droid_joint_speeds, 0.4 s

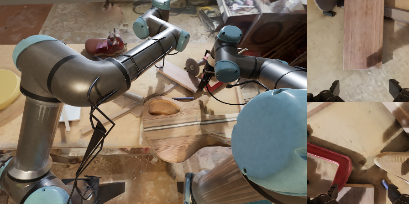R joints 79 -79 114 -125 -90 -64, 515 -280 82, -2 -1 -100, -80 60 1, 88. L joints 54 -43 60 -106 -91 -91, 712 -46 75, -1 0 -100, -82 57 1, 88. Camera 77 1 757, 45 -2 -90, -1 -100 1

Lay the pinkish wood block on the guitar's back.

[0.00, 0.00, 0.00, 0.01, 0.00, 0.00, 0.64, 0.00, 0.00, 0.00, 0.00, 0.00, 0.00, 0.57]
